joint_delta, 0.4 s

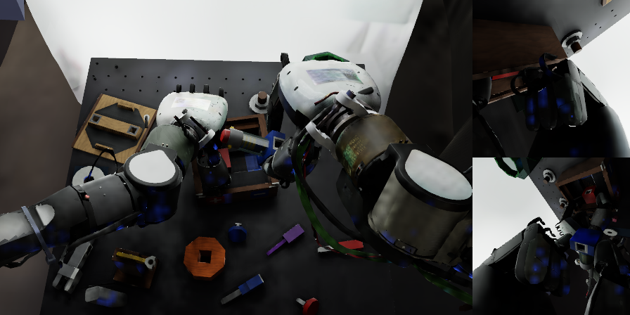R joints 3 -62 41 -59 -53 21, 440 -66 198, 8 77 -64, -100 8 -2, 32, tips 40 99 67, 43 41 73, 23 74 2, 36 73 -13, 47 71 -29. L joints 23 -86 75 81 42 -41, 509 5 37, 0 -57 -82, 99 10 -6, 39, tips 34 -104 78, 32 -38 80, 25 -73 17, 41 -70 5, 56 -67 -8. Camera 165 -14 701, 46 -1 -89, -2 -100 0

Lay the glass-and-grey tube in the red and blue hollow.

R500500500500500500468t500500500i500500500 L502500500504500497499t500501500i500500500
